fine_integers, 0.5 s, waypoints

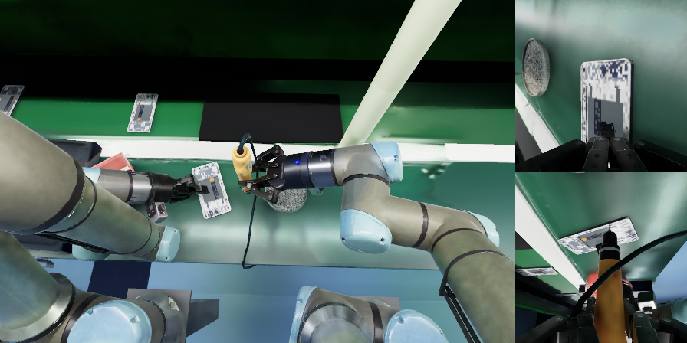R 327 44 204, 10 86 -50, -99 12 1, 31. L 346 173 57, 24 -67 -70, -24 66 -71, 0. Camera 77 2 783, 41 2 -91, 3 -100 -1
32693,4408,20414,-14681,16646,8552,3098,34565,17347,5692,-4790,27385,-11466,0

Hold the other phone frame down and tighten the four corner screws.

33297,-3152,19088,-12456,17879,7282,1,34552,17351,5697,-4794,27384,-11466,0
